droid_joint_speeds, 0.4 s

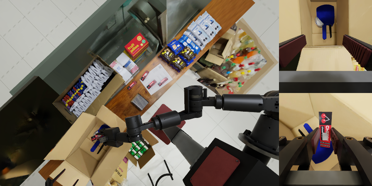R joints -16 108 77 -42 23 58 -4, 553 299 185, 41 58 -70, 82 -57 0, 25. L joints 19 40 -84 -60 -76 124 60, 529 508 291, 1 -35 -94, -100 -4 0, 83. Camera 502 -50 980, 3 -4 -100, -77 -63 0

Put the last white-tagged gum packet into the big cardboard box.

[0.03, -0.03, -0.10, 0.03, 0.09, -0.03, 0.04, 0.48, 0.00, 0.00, 0.00, 0.00, 0.00, 0.00, 0.00, 0.00]
